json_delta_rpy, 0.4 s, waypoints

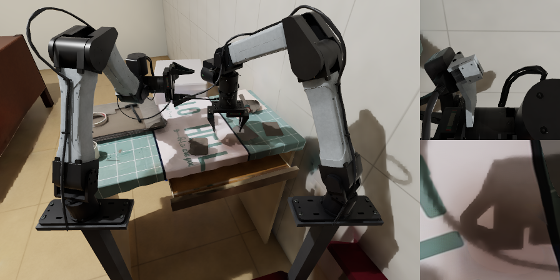R 302 -59 60, -1 -2 -100, -1 -100 2, 85. L 399 63 173, 1 -100 -1, 2 -1 100, 90. Camera -353 16 521, 79 -2 -62, -2 -100 1

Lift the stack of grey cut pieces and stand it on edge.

{"right": {"position": {"x": 68.5, "y": -158.7, "z": 15.9}, "rotation": {"roll": 0.5, "pitch": -0.2, "yaw": 2.5}, "grip": 0.87}}
